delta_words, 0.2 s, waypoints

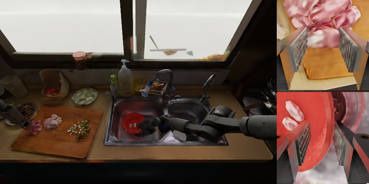R 16 918 463, -28 91 30, 59 41 -69, 27. L -662 725 384, 0 100 -1, 96 0 -28, 36. Base. Camera 959, 0 73 68, 100 -1 0

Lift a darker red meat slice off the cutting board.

R right 3 up 9 near 8 ccw 1 open 7 L up 5 close 6
